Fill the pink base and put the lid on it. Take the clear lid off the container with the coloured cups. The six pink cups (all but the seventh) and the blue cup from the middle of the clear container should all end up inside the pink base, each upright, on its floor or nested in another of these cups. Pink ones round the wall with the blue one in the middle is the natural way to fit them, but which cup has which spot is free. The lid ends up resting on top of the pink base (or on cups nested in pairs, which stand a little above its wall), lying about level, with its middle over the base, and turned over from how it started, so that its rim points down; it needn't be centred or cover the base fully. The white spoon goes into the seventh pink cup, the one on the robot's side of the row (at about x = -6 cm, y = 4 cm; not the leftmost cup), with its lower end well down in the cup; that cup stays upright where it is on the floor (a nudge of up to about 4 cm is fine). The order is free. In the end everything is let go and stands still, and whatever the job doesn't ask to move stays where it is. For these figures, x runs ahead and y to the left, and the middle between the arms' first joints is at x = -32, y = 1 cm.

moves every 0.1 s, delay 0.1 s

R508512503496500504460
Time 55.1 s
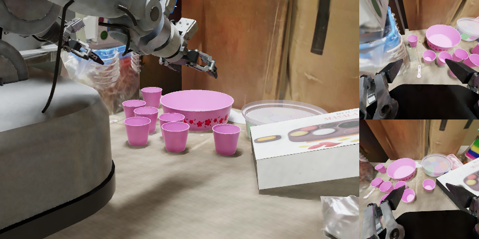C519 R513556489546557569583501444102e436484365 L435561558562562549562500422101e320480473

R517523506493499508460
R526524509493499509460
R527526509492499509460
R523522508493499507462e539523514
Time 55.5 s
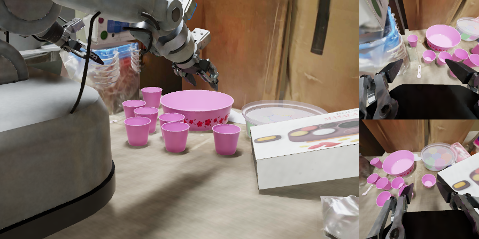C519 R519567491535570562583507444050e444492370 L435561558562562549562500422101e320480473

R524522508493499507474e543520514
R523527508492499509488
R523524509493499508500
R524523509494499506500e580495502
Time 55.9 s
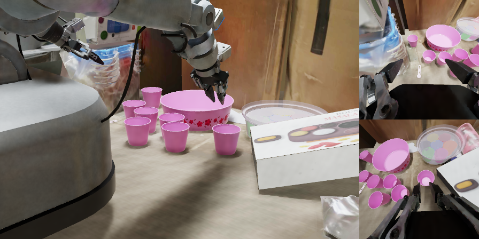C519 R527577495525580555582513444024e463498376 L435561558562562549562500422101e320480473

R525524505493498504500
R520522506495499504500
R516517505496499503500
R513513504e529495508
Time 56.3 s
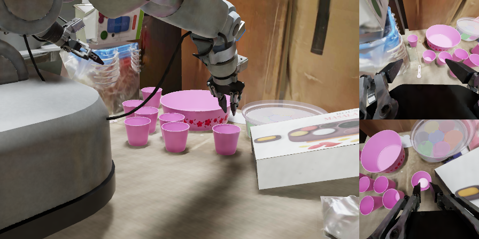C519 R535585497519585549582514444024e484497378 L435561558562562549562500422101e320480473

R513510503
R510509502
R507507502e519493503
R507506502e523490502
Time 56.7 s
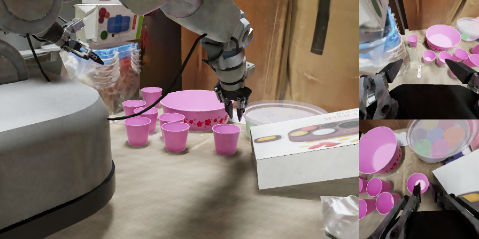C519 R538588498519585549582514444024e491496380 L435561558562562549562500422101e320480473

R507506501499500500500
R506506501
R506505502e518492504
R504503502e522489503
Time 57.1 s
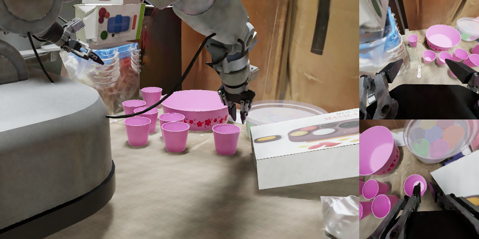C519 R540590499518585549581515444024e497494382 L435561558562562549562500422101e320480473

R504502499
hold
hold
hold
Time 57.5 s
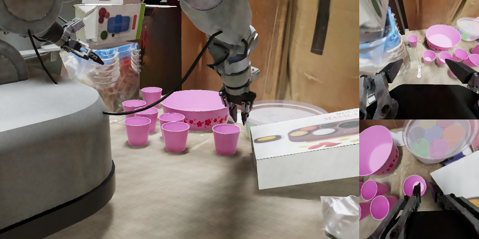C519 R541591499519586548582514444024e501492382 L435561558562562549562500422101e320480473

hold
R500506500
R499512500
R498514499e510497505
R499509499e514493503
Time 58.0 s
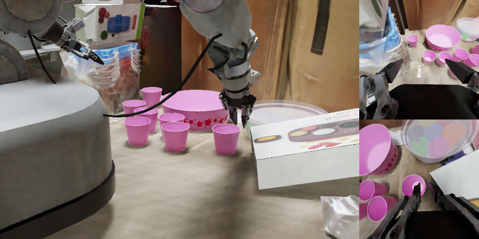C519 R541594499518585549581515444024e502492383 L435561558562562549562500422101e320480473

R501507498499499500500
R499507500
R499508499
R499508500e507497504
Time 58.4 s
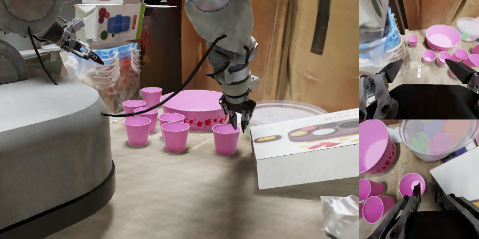C519 R541597498518586548582514444024e505491384 L435561558562562549562500422101e320480473

R499508500e509496504
R500506499
R500504499
hold
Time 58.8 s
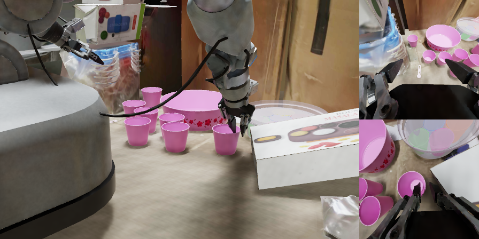C519 R541600498518586548582514444024e507490385 L435561558562562549562500422101e320480473

hold
hold
hold
R499500501500500500475 L500500500500500500460
R499500501500500500475 L500500500500500500460
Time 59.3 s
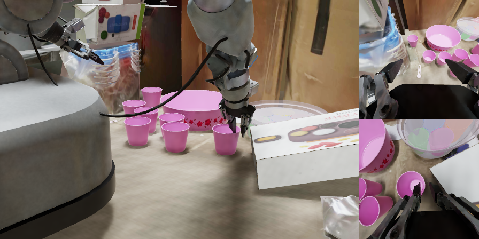C519 R541600498518586548582514444015e507490385 L435561558562562549562500422092e320480473

R500499500500500500485 L500500500500500500460
Re508495501 L501501500500500500460e494499511
Re509493501 L501501500500500500464e493498513
L501501499500501500477
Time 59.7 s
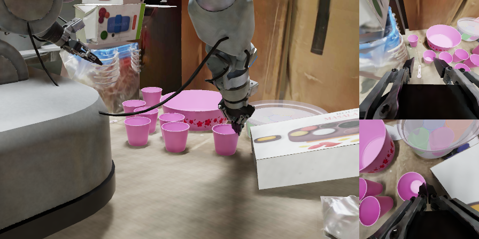C519 R541599498518586548582514444004e508489385 L435561558561562549562500422041e319480475

R499484500 L502504499500502502491
R499470500 L504506500500504503500
R501474502 L505504500500503502500
R499474503e514482495 L505505500500504503500
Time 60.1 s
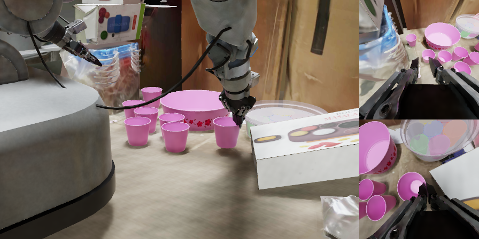C519 R541591499519585548582514444004e511485382 L437563558562563547559501420025e318481478

R497469501e517478494 L506508499500505504500
R500461504 L508508501500506504500
R498476504 L505505500500504503500
R496483514500499500497 L505505501501504503500
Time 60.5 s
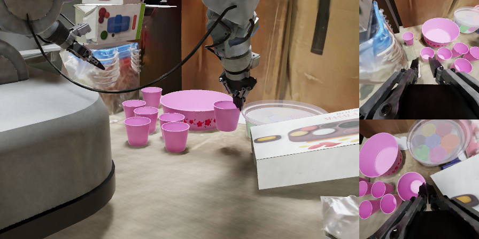C519 R541580500518585549582514445004e515480381 L439565557561567542554504416025e319484483

R492483522499498501497e512500514 L507508499500505504500
R491477531e516499518 L509509500500506505500
R493487532501498499497 L509509500500506505500
R490498535500498500497 L508509500500506504500
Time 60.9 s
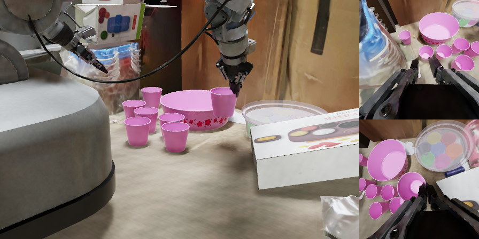C519 R539574508517586548583514446004e517480386 L442568557560570538548506413025e320486488

R489503535500498501497 L508509500500506504500e500505528
R496501521e515499521 L504506500500504503500e498502523
R496502520499499500497e518495522 L505505500501504503500
R496504526498498499497 L506508499500505505500
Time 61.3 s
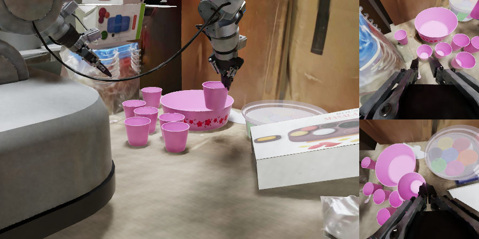C519 R535574521516586549584514448004e519486397 L444571557559573534541509409025e321489496

R490503536 L508509500500507505500
R495503520 L505505501501504503500
R496503519500499500497e515493522 L503507501501504503500
R496504525499498500497e517492529 L505509499500505504500e503503525
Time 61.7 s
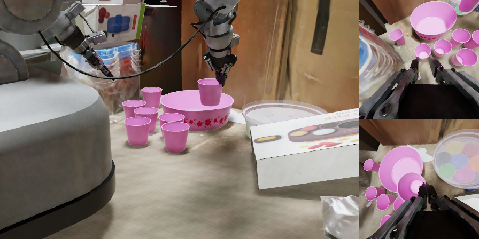C519 R531574532514586550585515450004e521489406 L447574556558576530535510407025e322491501

R494502534499497499497 L507509502500506505500e504503531
R496502520 L505506501500504503500
R497504518e510494523 L505507501501504503500
R497505525499499499497e512492531 L506510499500506505500
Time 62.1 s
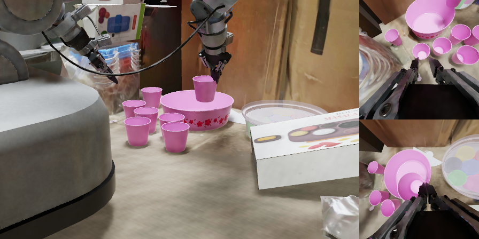C519 R529575543513586550586515452004e524489418 L450577556555579526528511405025e325493510

R493502535 L508510501500506505500
R497503519 L505506503501504503500
R498505517499499500497 L505509501501504503500e506501522
R497505524e508490531 L508513500501505505500e510503527
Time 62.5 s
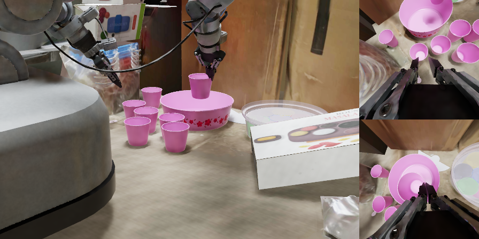C519 R526576555512586550588514454004e526489430 L453580555553582522521512403025e329496516

R493502534499498500497e508488540 L511515501501506505500
R501502520 L506509501501504503500
R502504518 L505510502501503503500
R499506521499499499497 L508512501500503503500
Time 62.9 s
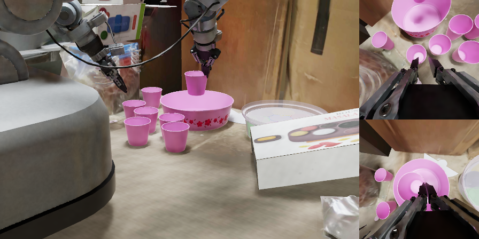C519 R523576566511586550589514456004e527487442 L457584555551584519514513402025e333497524

R495503527e503488532 L509513503501503503500e513494542
R500503520e506484527 L506511504501503503500e512494534
R504502515499499499497 L503509502501502503500
R503503511 L502507503
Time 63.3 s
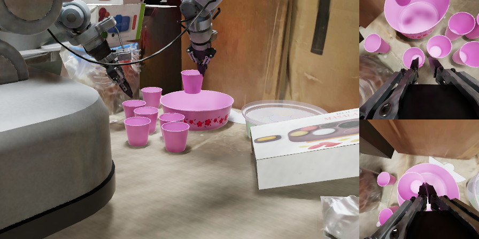C519 R519576577509586551590515459004e526484451 L462588555549585517511513401025e338497534

R504503508 L500507502
R503503506e504489513 L499506503
R503502505e506486513 L498505503
R506501504 L498504503
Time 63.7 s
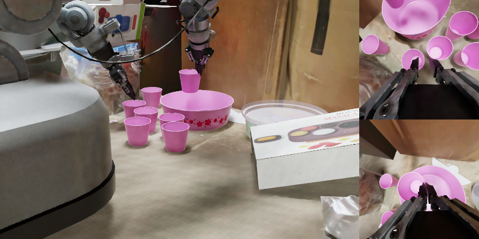C519 R518576581509586551590515459004e525483457 L464589555549586517510513401025e340497537

R505502504499500499497 L498505502e502494514
R504503504 L499505502e503493517
R505502503 L497504504
R506502500e505489506 L496503504
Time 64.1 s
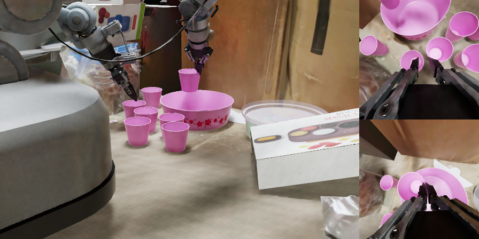C519 R518577583508586551590515460004e525481460 L465590554549586517510513401025e342497539

R506502498e506489504 L494503504
R508501497 L494502504
R507501497 L494502503
R506501497 L494502503
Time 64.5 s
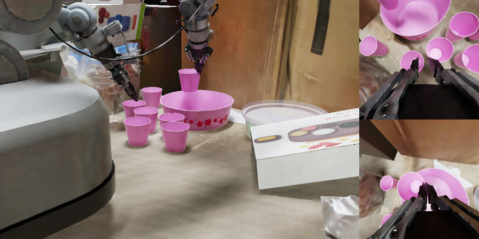C519 R518577583508586550590515460004e526479461 L465590555548586517510514401025e342497540

R505501497 L497502502
R504501498 L498501502
R502500499
hold
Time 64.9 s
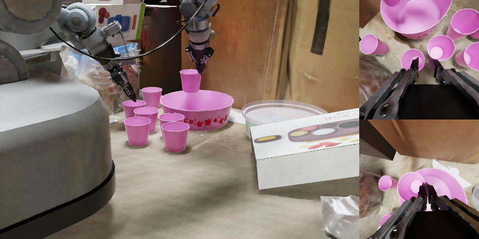C519 R519577583509586550590514459004e526479461 L464591555548586517510514402025e341496540

hold
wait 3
R500513500 L500505500
R500525500 L500511499
R499534498 L499513499
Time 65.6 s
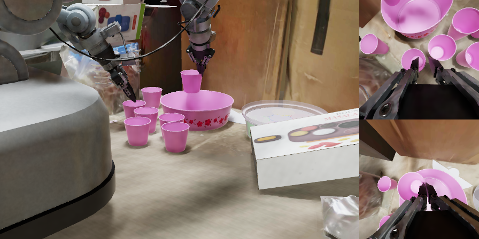C519 R519579583509586551590514459004e526479462 L464592556548586517511514402025e342496540

R499532497 L500511498e504498509
R499526498 L500509499e505496511
R499521498 L500508500
R499512499 L499505500
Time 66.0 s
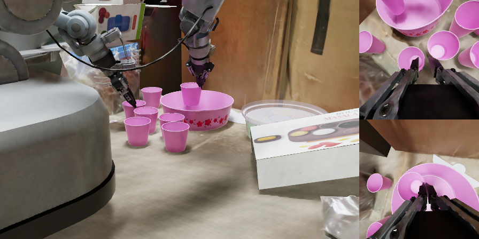C519 R519591583509586550590514459004e521483465 L463596555548586517511514402025e343496543

R500510499 L500504499
R499510501 L501503499e503497508
R498512500 L501504499500501500500e504496510
R498511499 L500503501
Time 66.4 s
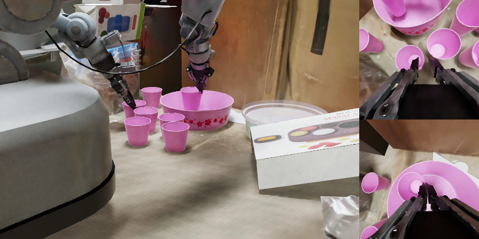C519 R519594583509586550590514459004e519484466 L464598555548586517511514402025e344496544

R499509499 L500504500
R498509499500499499497 L500504499
R498509499 L500503499e503497508
R497508499 L501502498e504496510
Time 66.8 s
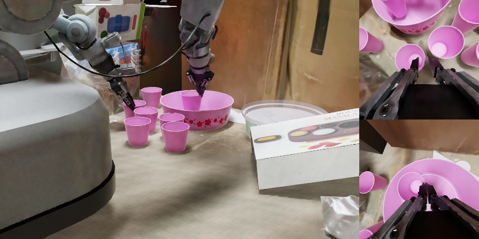C519 R519597583510586550590513459004e518485467 L463599555548586517510514401025e345495546

R498504500
R498501500
hold
hold
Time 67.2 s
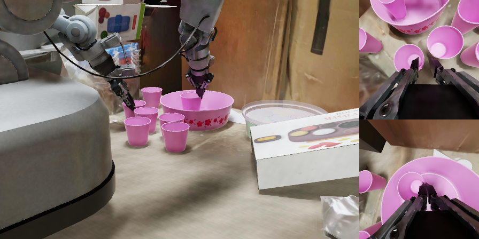C519 R519598583510586550590513459004e517486467 L463599555548586517510514401025e346494548

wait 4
R500500500500500500521 L500500500500500500476
R500500500500500500521 L500499500500500500476
R500500500500500500517 L500499500500500500485
R500500500500500500505 Le502495509
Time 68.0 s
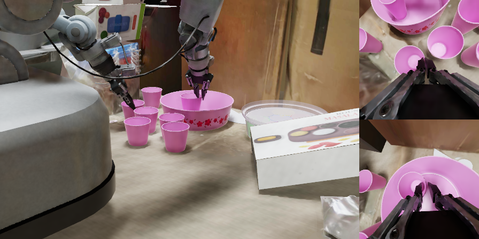C519 R519598583510586550591513460022e517486467 L463599555548586517510514402003e346494548

Le503494511
R500499500
R500484500 L501487499
R501469499 L501475499
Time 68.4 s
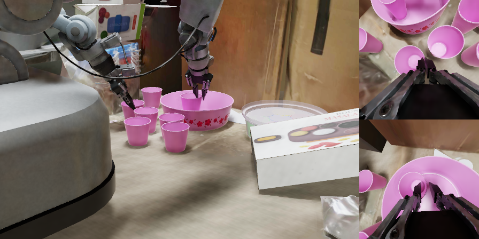C519 R518597582510586550591513460022e519485465 L463598555547586517509514401003e345492551

R499458490 L503461501
R495456480501498501500 L502454500e493478519
R491474470501496501500 L508458502e499482520
R491487468501496500500 L513465503500499499498
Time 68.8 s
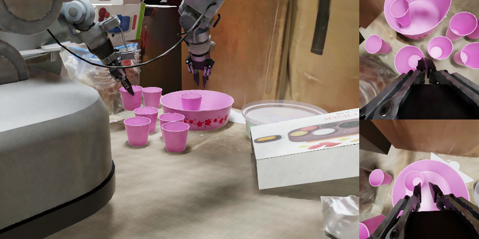C519 R519583575509586551591514461022e527481455 L464583556547586517510514402003e344487555

R490498465500497500500 L514471503500497499498
R490501464500497501500 L521479508500496499498e520493521
R492501464 L527488510500495499498e530495524
R493501464500497500500 L528493513501494500498
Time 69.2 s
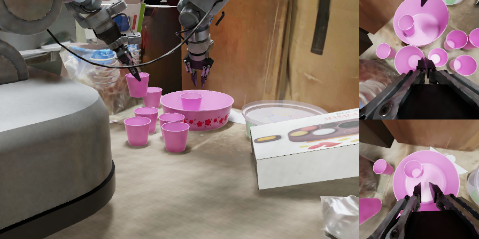C519 R516582560507586551592514464022e532479442 L471574558547586519516513402003e350486560

R491501464500497500500 L527498512501494501498
R491501463500497500500 L528501513501494500498e532505511
R491502464 L527503515501494500498
R492502464500497501500 L526504515500494501498
